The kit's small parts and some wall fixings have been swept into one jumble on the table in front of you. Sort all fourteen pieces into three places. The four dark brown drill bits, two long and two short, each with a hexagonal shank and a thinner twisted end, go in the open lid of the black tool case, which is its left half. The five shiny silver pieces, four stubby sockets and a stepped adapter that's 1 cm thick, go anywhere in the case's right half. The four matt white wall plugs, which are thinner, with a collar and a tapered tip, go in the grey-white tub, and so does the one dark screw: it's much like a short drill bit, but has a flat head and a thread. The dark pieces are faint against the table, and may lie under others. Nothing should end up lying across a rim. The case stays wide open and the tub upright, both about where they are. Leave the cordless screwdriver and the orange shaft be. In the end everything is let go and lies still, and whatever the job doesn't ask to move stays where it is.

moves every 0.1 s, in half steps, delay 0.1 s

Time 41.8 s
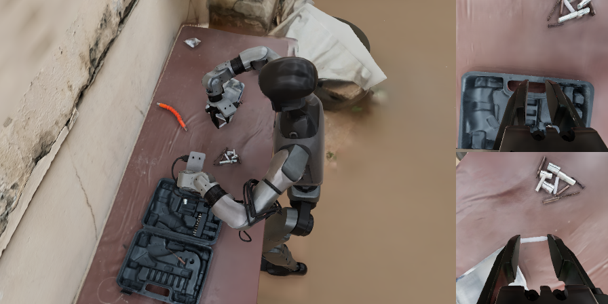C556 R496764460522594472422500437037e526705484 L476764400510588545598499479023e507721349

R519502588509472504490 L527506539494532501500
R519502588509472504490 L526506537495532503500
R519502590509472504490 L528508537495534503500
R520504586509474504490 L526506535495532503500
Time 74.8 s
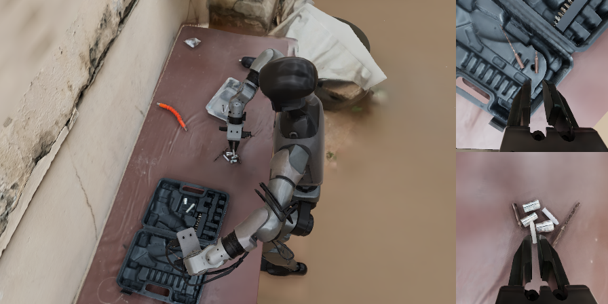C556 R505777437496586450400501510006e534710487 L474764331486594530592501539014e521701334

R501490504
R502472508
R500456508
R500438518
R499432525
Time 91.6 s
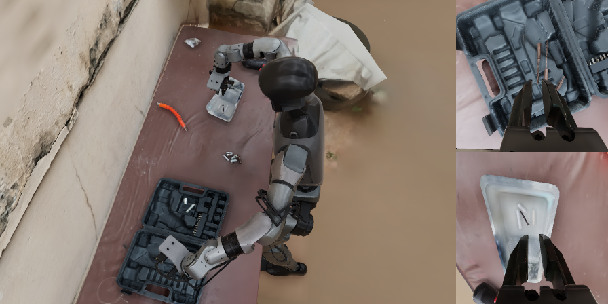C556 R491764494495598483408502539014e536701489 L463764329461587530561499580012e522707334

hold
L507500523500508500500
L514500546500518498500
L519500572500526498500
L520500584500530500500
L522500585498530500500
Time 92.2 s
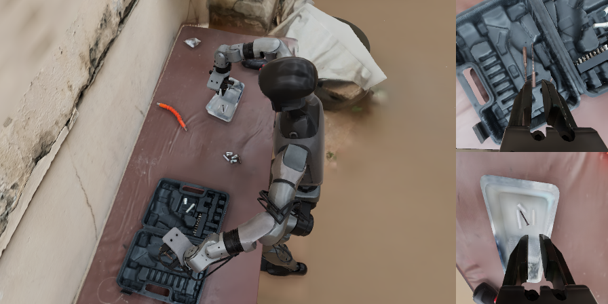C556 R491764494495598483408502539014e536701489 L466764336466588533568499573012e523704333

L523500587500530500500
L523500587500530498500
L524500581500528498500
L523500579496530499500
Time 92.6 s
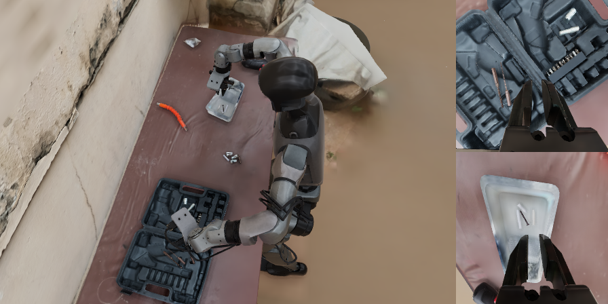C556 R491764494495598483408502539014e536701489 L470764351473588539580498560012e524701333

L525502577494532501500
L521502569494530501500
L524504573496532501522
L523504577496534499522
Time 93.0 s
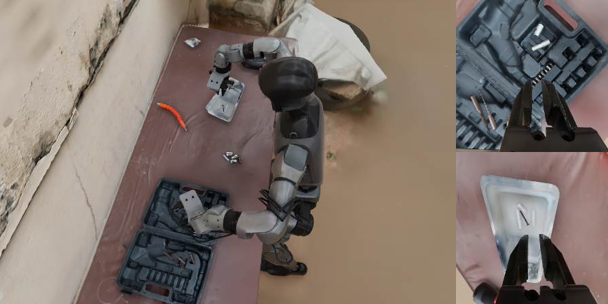C556 R491764494495598483408502539014e536701489 L474763365480589542589499546016e523702333

L523504567496530499513
L526506564496532499500
L528508565494534499500
L521506561496530501500e477538515
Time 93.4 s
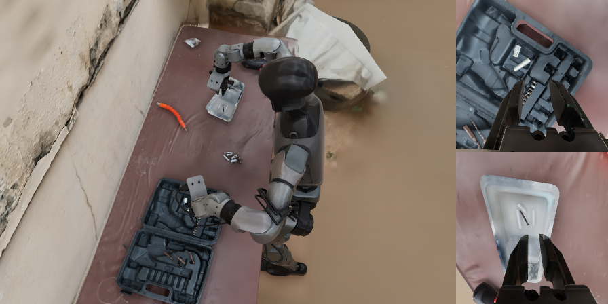C556 R491764494495598483408502539014e536701489 L477763377488589544596499529033e520706334

L523508559494532499500e472540520
L520504565494534501500
L511500553495528505500
L521508551494530501500
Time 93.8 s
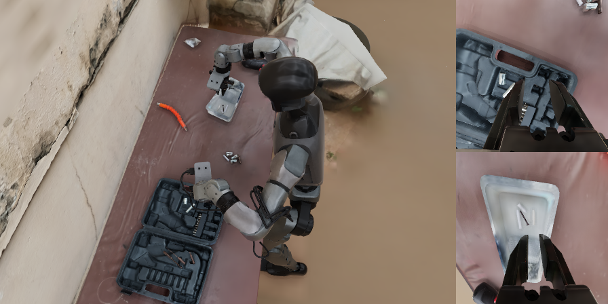C556 R491764494495598483408502539014e536701489 L481763389497589545599499510033e514712338

L523508559494536501500
L525506578495546503500
L526508572493546504500
L524510566492544502500
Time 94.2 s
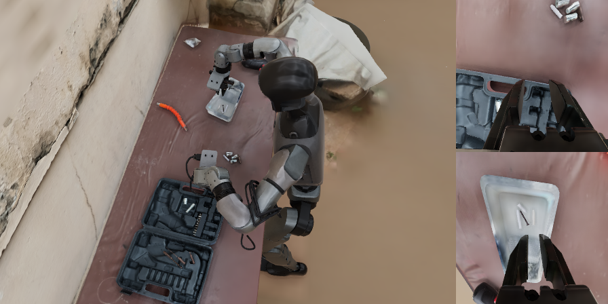C556 R491764494495598483408502539014e536701489 L485764401506590543599499488033e508716345

L524510562494544501500
L519510559495544503500
L519508559495546505500
L517506558495546505500
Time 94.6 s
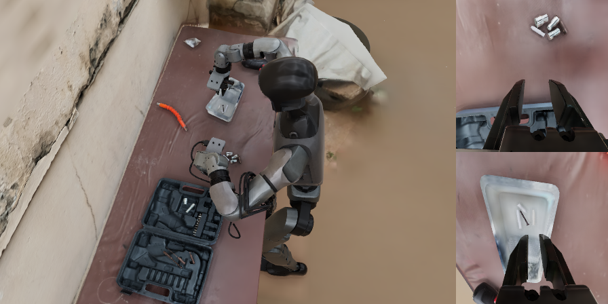C556 R491764494495598483408502539014e536701489 L489765412516591538593498464033e501717354

L516506554497546505500
L515506550497546505500
L512506548497546507500
L512504547497548507500
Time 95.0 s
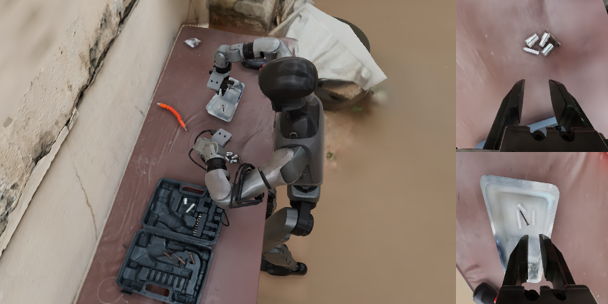C556 R491764494495598483408502539014e536701489 L493766421525592531581498441033e497717364

L511504543497548507500
L508502539499548506500
L507502533500546508500
L503500522499532506500
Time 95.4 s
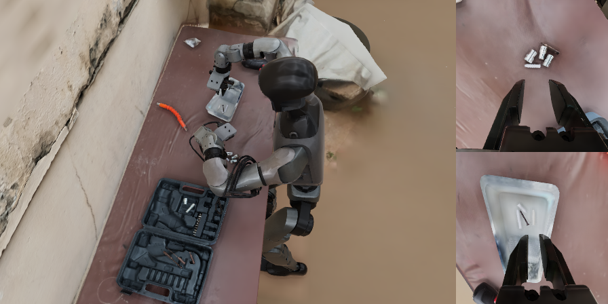C556 R491764494495598483408502539014e536701489 L495767428530593523563498422033e495717372

L502500520499532506500
L505500522499532506500
L505498522500532508500
L504498518500532508500
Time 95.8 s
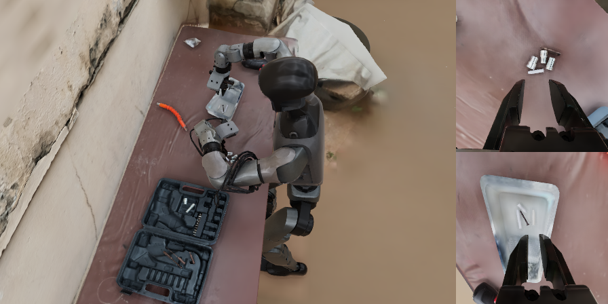C556 R491764494495598483408502539014e536701489 L496767431533593517549499413033e495717378

L504498518499536506500
L503498516501534506500
L501498514501524506500e498480527
L501498514501516506500e497478523
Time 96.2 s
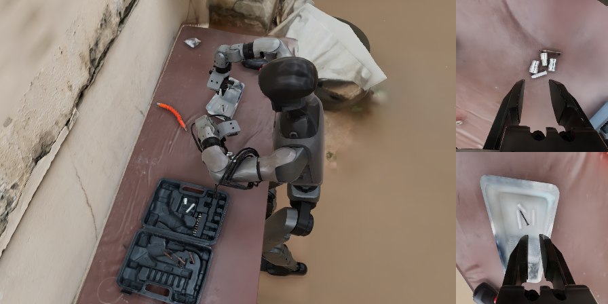C556 R491764494495598483408502539014e536701489 L497767433533594511534500406033e495716382

L507498515500510502500
L508500510500506500500
L506498507
L504496509
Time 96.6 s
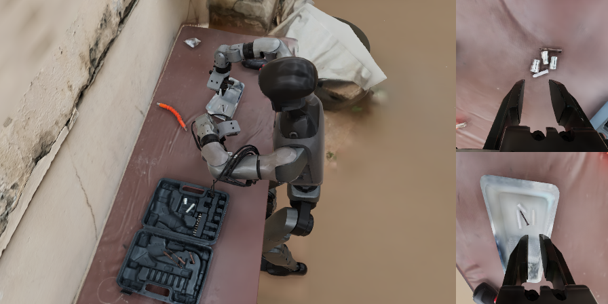C556 R491764494495598483408502539014e536701489 L497768434533594510531499405033e494714384

L504496509
L504496509
L505496505
L503498503
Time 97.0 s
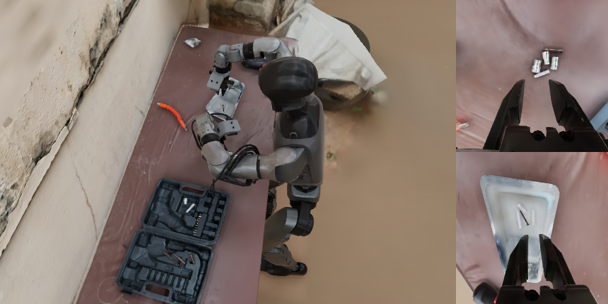C556 R491764494495598483408502539014e536701489 L497767434532594510530500404033e494714385

hold
hold
hold
L508512500500500500493
L519524502500500500493
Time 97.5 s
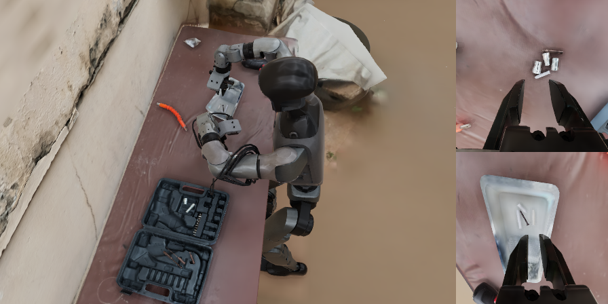C556 R491764494495598483408502539014e536701489 L497767435532594510529500404032e494714385

L523534503
L519538502
L510536500
L502534498
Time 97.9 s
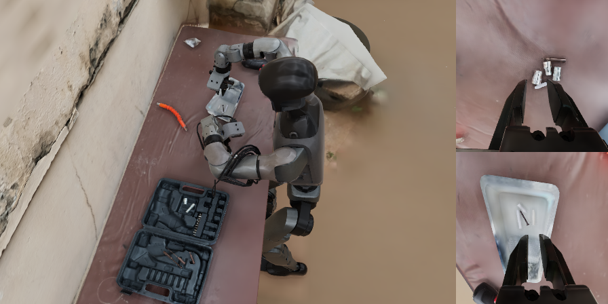C556 R491764494495598483408502539014e536701489 L502773436533594510529500404027e495717386

L497530497
L497526497
L499520496
L499516496
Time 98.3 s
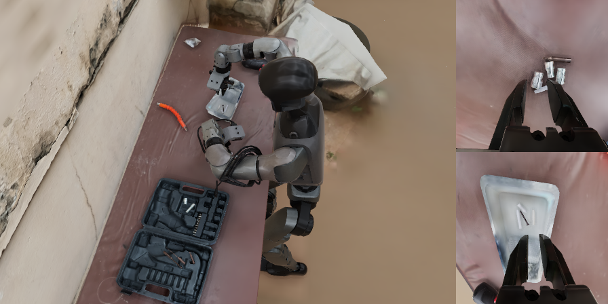C556 R491764494495598483408502539014e536701489 L501776436533594510530500404027e496719386

L500510498
L500508498
L502506498500502502473
L502504498500502502473
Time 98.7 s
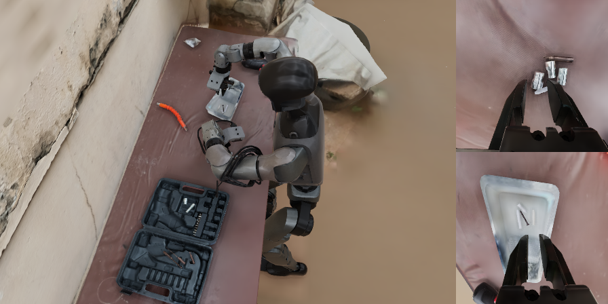C556 R491764494495598483408502539014e536701489 L501778436532594510530500405022e497719386

L502504498500502500485
L499504496498500500485
L499504496498500500485
L500498498
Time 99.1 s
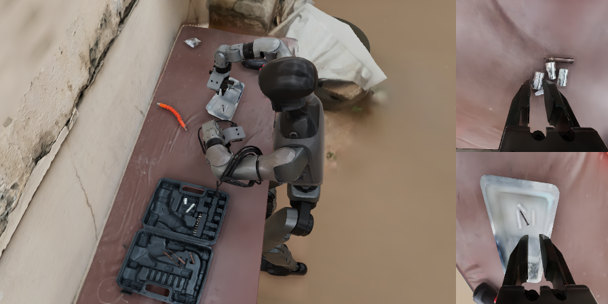C556 R491764494495598483408502539014e536701489 L501778436532594511529501404016e497719386

L500492498
L497474497
L493456497
L483438497
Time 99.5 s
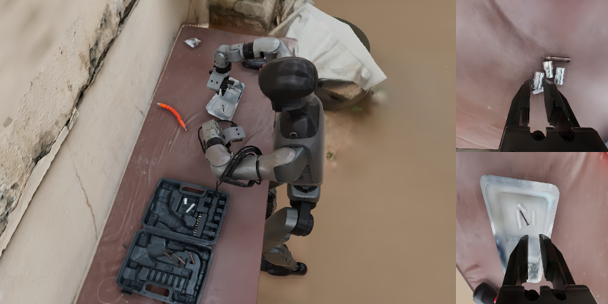C556 R491764494495598483408502539014e536701489 L501776435531595509529499404016e496718386

L482432500
L488452501
L497474505
L503488503
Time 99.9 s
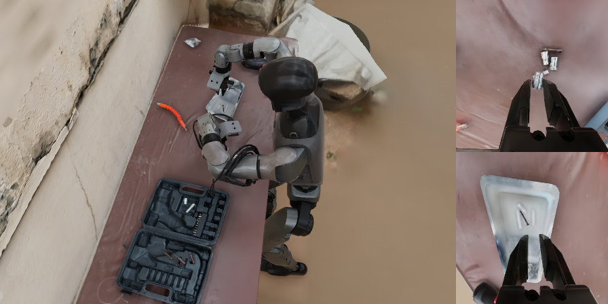C556 R491764494495598483408502539014e536701489 L497768434531595509529499404016e494714384

L501490504
L501490504
L501490504
L501492504
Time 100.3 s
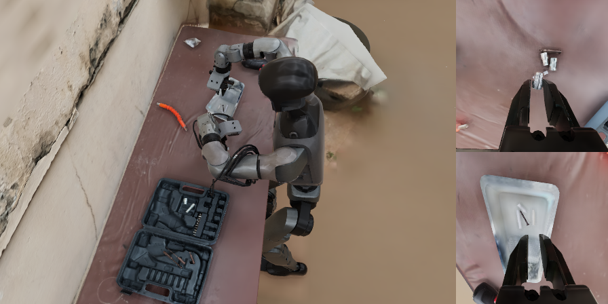C556 R491764494495598483408502539014e536701489 L498767434531594509529499404016e494714384

L500496502
hold
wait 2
L490500484500490502490
L479498468498480502490
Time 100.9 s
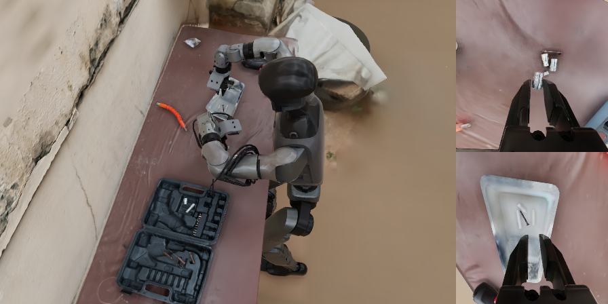C556 R491764494495598483408502539014e536701489 L498766434532594510529500404016e494713383

R503500483498494500500 L468498447499470504490
R503502465496490501500 L467500440499468504490
R503502456496488501500 L469500441498470502490
R503504446494486501500 L472500445498472502490
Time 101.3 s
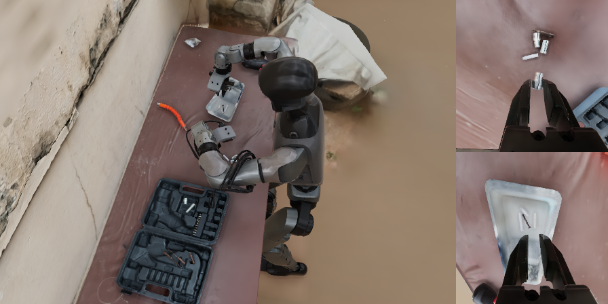C556 R491763491495598482407502536014e537701489 L491766424527595514545500411016e493711374

R504506442494482501500 L467500442498472502490
R505506438494482501500 L464500436499470504490
R505506438494480501500 L464500436498470502490
R507506439492480502500 L464500436498470502490
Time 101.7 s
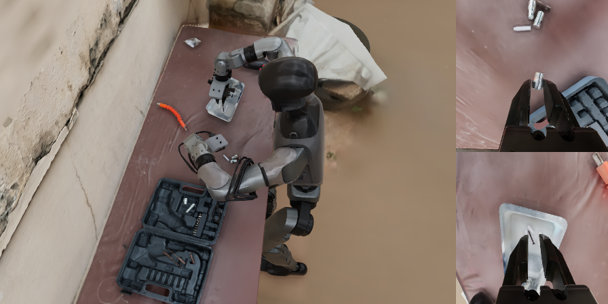C556 R492764482496598479403501526014e537700489 L484765413522596517560500420016e495710364

R506506441492480502500 L462500439498470502490
R504506442492480500511 L462500437497470503490
R503508440494480499511 L459500433497470503490
R504506444494480499507 L459500433497470503490
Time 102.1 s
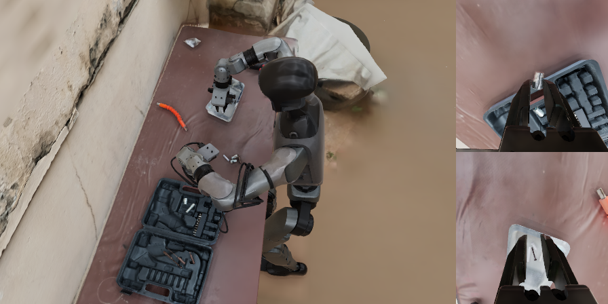C556 R492764472497597474401501515021e537701489 L477765402517597519574500432016e497708356

R505506446494478499500 L459500433497468503490
R503506448494478499500 L457500432497468503490
R503506448494478501500 L459500431497468503490
R504506450494478501500 L458500429497468503490
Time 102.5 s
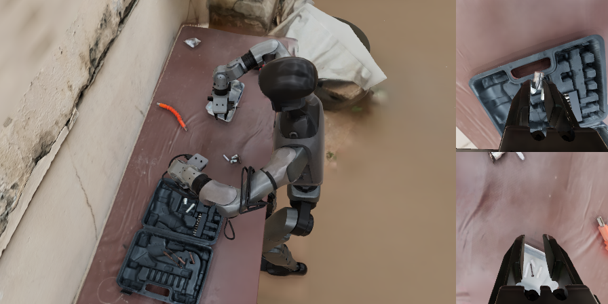C556 R493765463500595470400502504024e535702488 L470764390512597520585501447016e500707352

R506506450494476499500e488522492 L457502425496466501490
R504506454494476499500e488524492 L460502429496468501490
R502502451492474502500 L460510427494464501490
R499500449490472502500 L459518425492460502490
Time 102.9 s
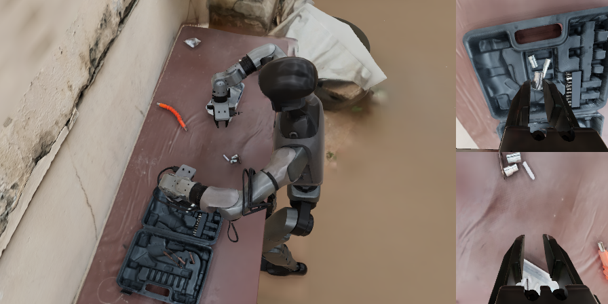C556 R494766456505594467400502491024e532705487 L462764379507598520593501464016e501707350

R501502459492478500500 L469518443494468499490
R502502461492478500500 L479526460496474501490
R502504461494476499500 L484538465496474501490
R504506452491470498500 L488542472496480501490
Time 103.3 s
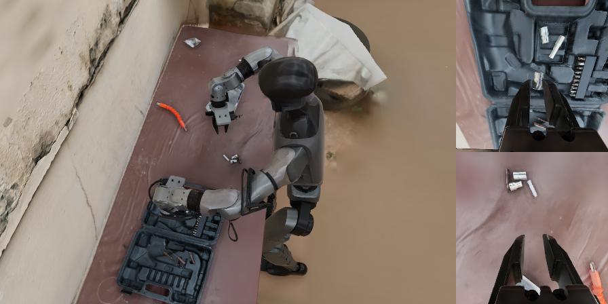C556 R494767449509593464402501478024e530708485 L457767370503598518598501481016e501709351

R504506454491468498500 L492536481498488500490
R504506460491468496500 L497522488498496500514
R505506464491468496500 L500512492498498498508
R505506468491468496500 L500504492498500498505
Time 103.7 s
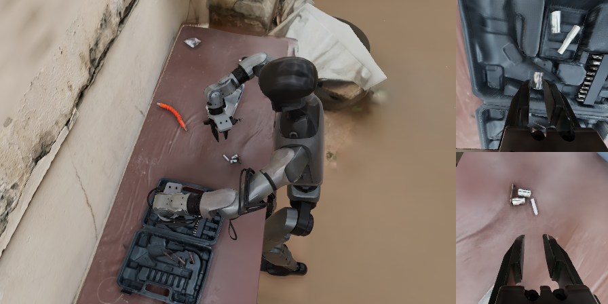C556 R494767441518590461408501461024e525710482 L456772368501598518599501487021e500711353

R506504470491468496500 L502500491
R505504474493468495500 L502488491
R504502479493472495500 L502478491
R503502487495478497500 L502478489
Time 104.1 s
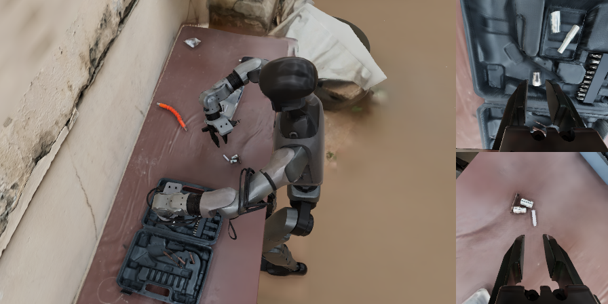C556 R495768436528588461417501444024e521713478 L455770368501598517599501486023e500711353

R504500489496486499500 L502482491
R502500491498490498500e486488491 L502486491
R502500491498492498500e486486493 L502486491
R506502489497494497500 L502488491
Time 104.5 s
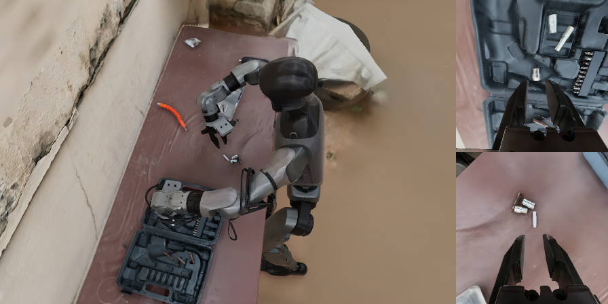C556 R494768436530588463421501439024e519713476 L455767367501598517599501486023e500709351

R508504488497496497500 L502488491
R505500487496494499500 L502488491
R501498487496496499500 L500492492
R502498489 L500498492
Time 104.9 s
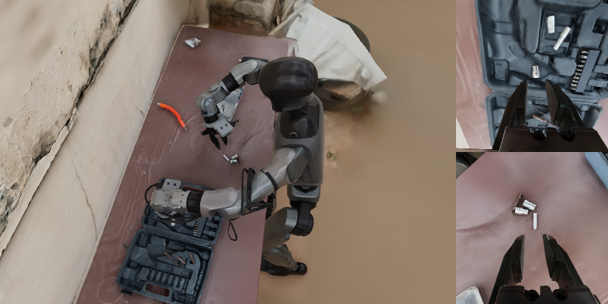C556 R495769436532587463422502437024e518712475 L455765367501598517599501486023e501708351

R502498491 L501502494
R502496491e493492497 L501502494
R502496491e493492497 L501502494
R503498495 L501502494
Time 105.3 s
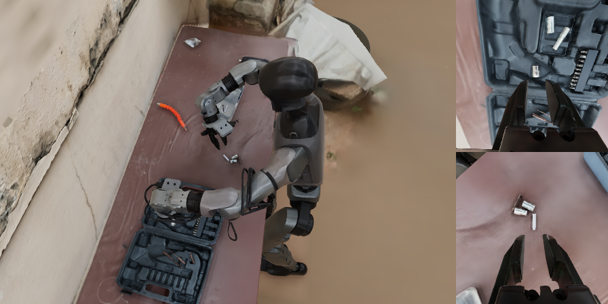C556 R495768435532587462422501437024e518712475 L455764367502598517599501486023e501707351

R503502497 L501502494
L501502496
L502502498
L502502498
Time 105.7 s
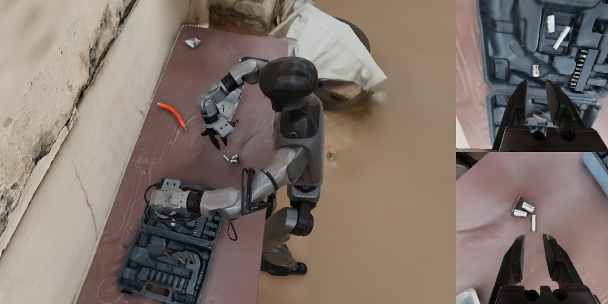C556 R495768435533586462422501437024e518711475 L455764367502599517599501487023e501707351

L502502498
hold
hold
R508508488500498500492
R513518477500498500492
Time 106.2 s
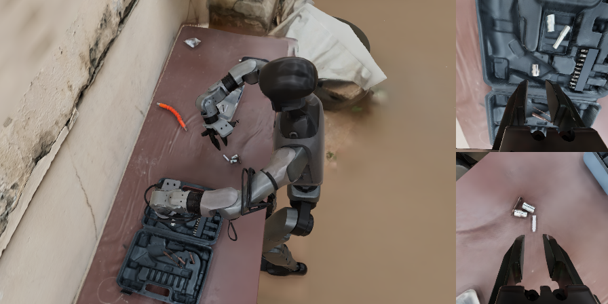C556 R496769434533586461423501437022e518712474 L455764366502599517599500487023e501707351

R519528473502500500495
R518534480
R512534489
R507534494
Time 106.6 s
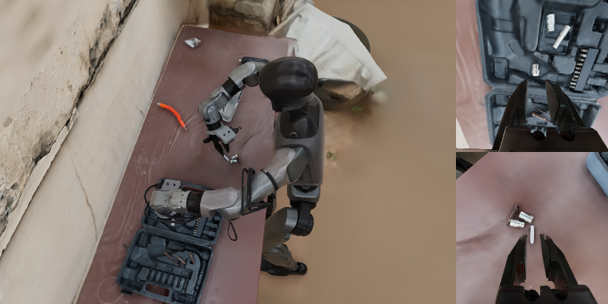C556 R498773430533586461423501437017e517713473 L455764366502599517599500487023e501707351

R502532502
R499528506
R499522506
R501518506
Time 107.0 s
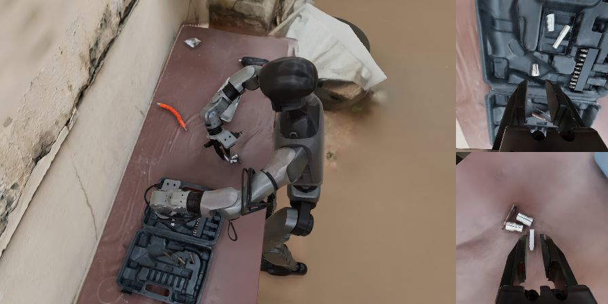C556 R499777429533586461422501437017e517716472 L455764366502599517599500487023e501707351

R501512506502498502483
R501508506502498502483
R501504504502500500495
R503504503
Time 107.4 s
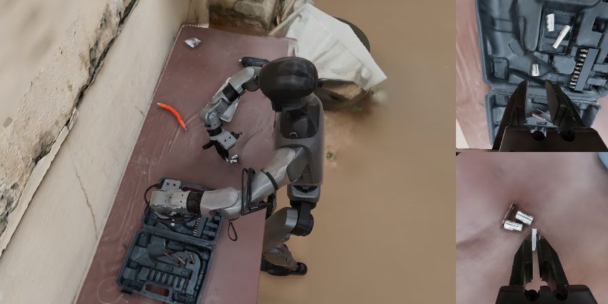C556 R499778429533586461423501437005e517717471 L455764366502599517599500487023e501707351

R503504503
R501504504
R501498504
R503492503
R497474507
R494458510
R483438514
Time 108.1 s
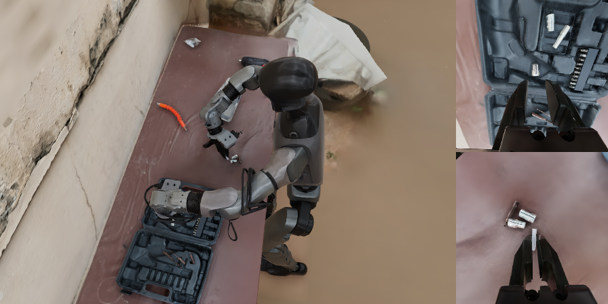C556 R499777431533587463422503437005e517715472 L455764366502599517599500487023e501707351

R476430520
R480450512
R490472502494498501496
R495488497
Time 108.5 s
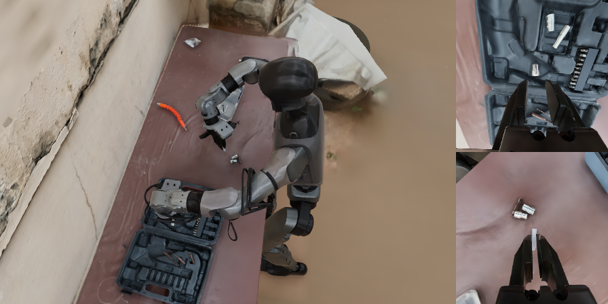C556 R496768434534587463423503436005e517711474 L455764366502599517599500487023e501707351

R495490497
R495490497
R495490497
R496492499
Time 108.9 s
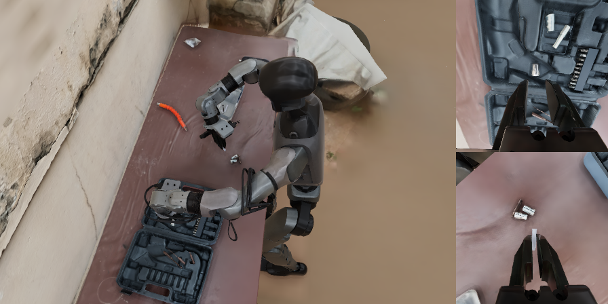C556 R496768434533587463423502436005e517711475 L455764366502599517599500487023e501707351

R496496499
hold
hold
hold
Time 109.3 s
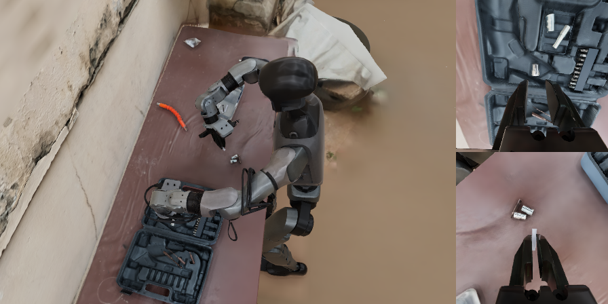C556 R496767434533586462423501436005e518710475 L455764366502599517599500487023e501707351

hold
R502498518502508502496
R503496540505514503496
R506496564507522505496 L511502512500498500500
R509498572507524505496 L522502526502496500500
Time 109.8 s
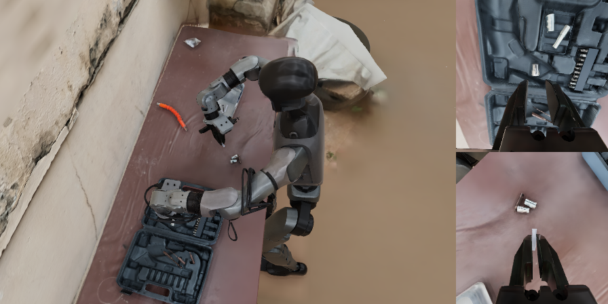C556 R495766440528588462418502443005e521708478 L456764367502599516599501487023e501707350

R509498570507522505496 L528502533
R508496568507520505496 L534502546506496499500
R507496572507520505496 L542502552508494498500
R508496576507522505496 L547500555508494498500
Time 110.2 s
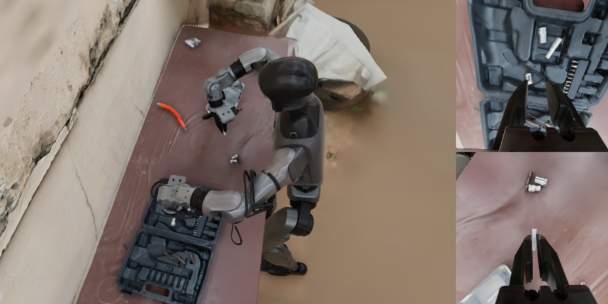C556 R496766452521590463412502453005e527705484 L460765371501599517599500490023e503706348

R509498578507522505496 L543498558508494500500
R507498582509524504496 L541498559508494500500
R507498582509524502496 L542500554508494498500
R507496582509524502496 L542498552508494498514
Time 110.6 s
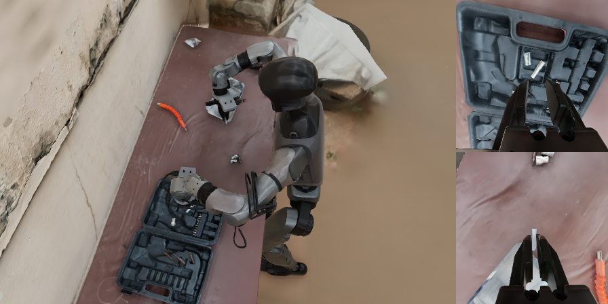C556 R497765465514593465406501465005e532702487 L468765380501598520600500493023e504705346

R508496586511526502496 L540498551508494500514
R508496586511526502496 L537498549508494500509
R509498588510526500496 L537498549508494500500
R509500590510526500496 L540498551508494498500
